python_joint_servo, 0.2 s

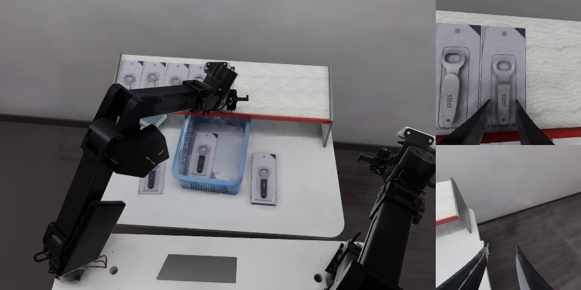R joints -31 45 23 -8 -7 -3, 259 -441 206, 78 -35 -52, -41 -91 0, 37. L joints -37 132 102 -19 -20 -29, 501 -12 116, 67 -11 -74, -5 -99 10, 35. Camera -215 -36 943, 55 2 -83, 5 -100 1
right.servo_j([-0.544, 0.791, 0.405, -0.140, -0.126, -0.060])
right.gripper.move(0.037)
left.servo_j([-0.644, 2.312, 1.783, -0.326, -0.356, -0.507])
left.gripper.move(0.035)

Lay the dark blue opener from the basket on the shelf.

right.servo_j([-0.350, 0.765, 0.387, -0.183, 0.025, 0.036])
right.gripper.move(0.036)
left.servo_j([-0.644, 2.231, 1.702, -0.321, -0.353, -0.503])
left.gripper.move(0.036)
